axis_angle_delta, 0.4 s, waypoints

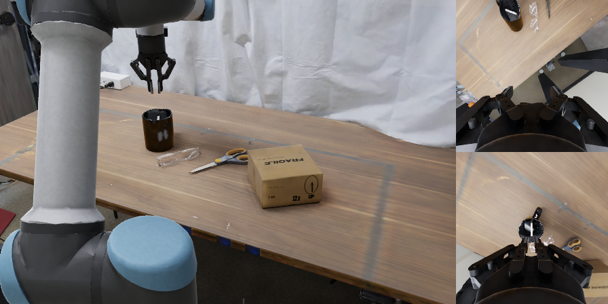R 612 138 199, 0 0 -100, 51 -86 0, 15. L 333 250 319, 1 0 -100, -65 -76 -1, 85. Camera -365 -526 620, 80 35 -48, 40 -91 0

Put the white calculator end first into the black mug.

right position: 0.0 0.0 1.0; rotation: 0.43 -0.90 0.01 0.3
